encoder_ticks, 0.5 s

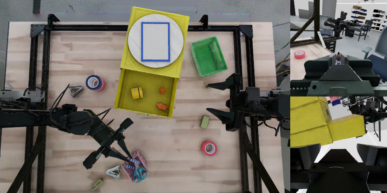R joints -5 1 0 -1 6 14, 39 -221 184, 19 98 -1, -95 19 25, 79. L joints -6 99 34 61 38 174, -151 49 189, -69 -72 -4, -72 68 14, 9. Camera 1 3 699, 8 -2 -100, 0 -100 2
1995,2055,2046,2042,2121,2211,79,1976,3177,2438,2740,2479,4028,9

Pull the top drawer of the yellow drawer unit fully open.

1995,2055,2046,2042,2121,2211,79,1977,3123,2462,2661,2482,4035,0
